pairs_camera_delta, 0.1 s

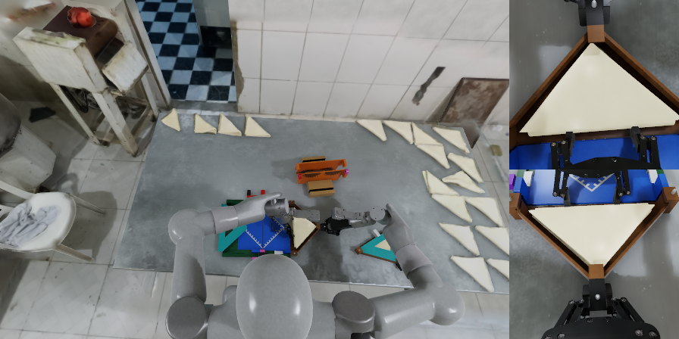R 318 264 1224, -73 31 61, 2 -88 47, 18. L 172 265 1230, 35 47 81, -2 87 -50, 70. Camera 1227, 0 -49 -87

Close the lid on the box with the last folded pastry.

R: position x=+0 y=+0 z=+0 grip=-14 | L: position x=-10 y=-9 z=-16 rotation rx=+0.2 ry=+2.6 rz=-1.4
